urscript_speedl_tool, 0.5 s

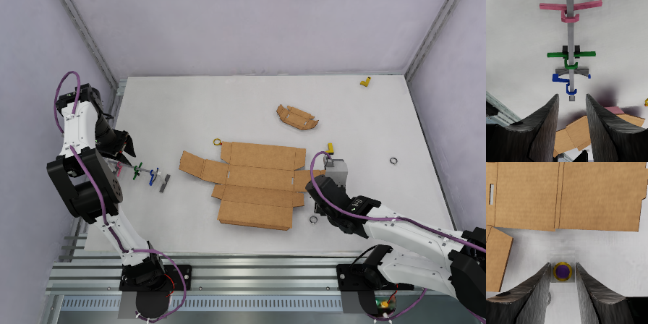R 209 899 381, 3 70 71, 100 -1 -4, 25. L -378 819 491, -1 100 0, 28 1 96, 28. Camera 946, -3 87 50, 100 4 0

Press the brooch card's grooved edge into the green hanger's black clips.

speedl(in_tool([0.000, 0.000, 0.000, 0.00, 0.00, 0.00]), a=5) # right
rq_move(255) # right
speedl(in_tool([-0.005, -0.004, 0.044, 0.00, 0.00, 0.00]), a=5) # left
rq_move(170) # left
